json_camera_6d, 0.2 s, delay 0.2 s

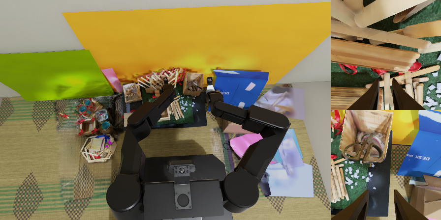R 242 -91 1113, -3 -21 98, 99 -12 1, 34. L 16 -84 1288, 0 23 97, 99 -14 3, 18. Camera 1240, 0 -35 -94
{"right": {"position": [0.242, -0.091, 1.113], "rotation": [-0.116, -0.970, -0.212, 0.993, -0.120, 0.008], "gripper": 0.034}, "left": {"position": [0.016, -0.084, 1.288], "rotation": [-0.142, -0.963, 0.227, 0.990, -0.139, 0.029], "gripper": 0.018}}

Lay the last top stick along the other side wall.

{"right": {"position": [0.254, -0.076, 1.108], "rotation": [-0.128, -0.959, -0.254, 0.991, -0.134, 0.009], "gripper": 0.033}, "left": {"position": [0.018, -0.081, 1.292], "rotation": [-0.149, -0.960, 0.236, 0.989, -0.147, 0.028], "gripper": 0.018}}
